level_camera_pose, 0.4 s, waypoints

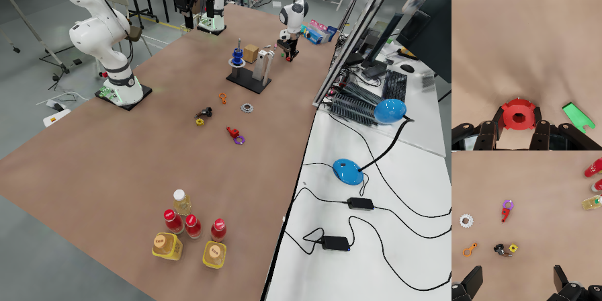R -57 236 598, 5 100 -5, -54 -1 -84, 90. L 534 753 1386, 22 96 15, -57 0 82, 40. Camera 767, 5 83 56, 100 -6 0
R486559399505600495446499416090 L634688597522596515443500582040

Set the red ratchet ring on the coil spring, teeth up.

R488561406502600502442503419062 L632683597522597513443502582000
